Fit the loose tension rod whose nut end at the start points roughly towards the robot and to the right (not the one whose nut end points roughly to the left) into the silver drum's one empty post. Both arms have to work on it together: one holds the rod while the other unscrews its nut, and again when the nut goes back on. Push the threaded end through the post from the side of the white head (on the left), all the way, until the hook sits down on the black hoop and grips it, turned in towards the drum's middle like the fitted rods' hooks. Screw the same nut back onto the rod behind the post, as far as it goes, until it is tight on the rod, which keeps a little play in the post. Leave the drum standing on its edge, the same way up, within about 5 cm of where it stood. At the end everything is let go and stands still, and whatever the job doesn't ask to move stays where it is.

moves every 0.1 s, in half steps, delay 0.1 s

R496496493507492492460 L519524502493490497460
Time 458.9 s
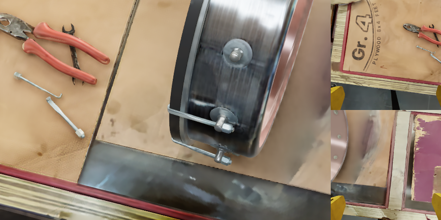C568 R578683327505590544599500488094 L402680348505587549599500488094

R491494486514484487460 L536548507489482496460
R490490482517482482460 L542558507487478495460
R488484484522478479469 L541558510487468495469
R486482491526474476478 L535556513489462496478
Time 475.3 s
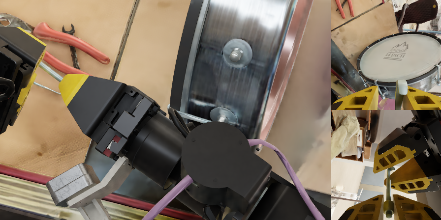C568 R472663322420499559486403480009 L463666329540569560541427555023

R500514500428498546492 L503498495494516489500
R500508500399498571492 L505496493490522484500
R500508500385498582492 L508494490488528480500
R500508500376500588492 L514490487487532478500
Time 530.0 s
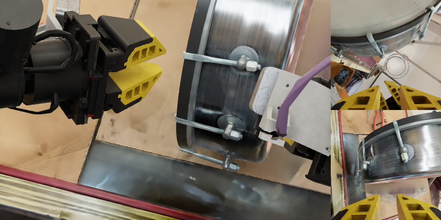C568 R529668316457574553534459585018 L495663329585543530520421558019

hold
hold
hold
hold
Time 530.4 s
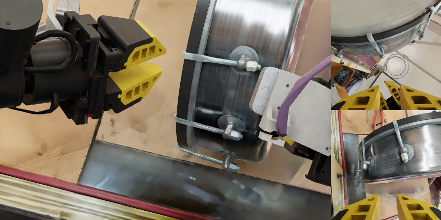C568 R529668316457574553534459585018 L495663329585543530520421558019

done
